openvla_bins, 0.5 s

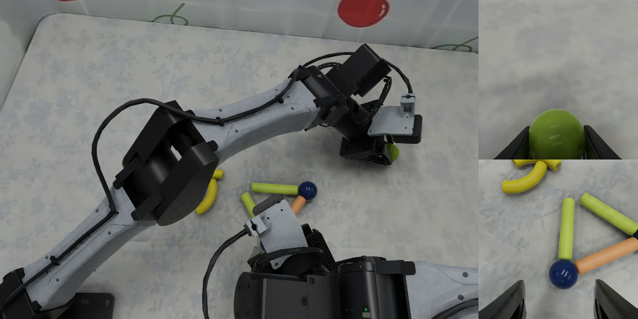R 50 127 575, -27 -19 94, 85 -50 14, 49. L 271 -15 708, 73 45 51, -26 88 -40, 34. Camera 678, -1 -41 -91

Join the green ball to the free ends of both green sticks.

128 128 128 128 128 128 128 83 130 112 127 127 129 60
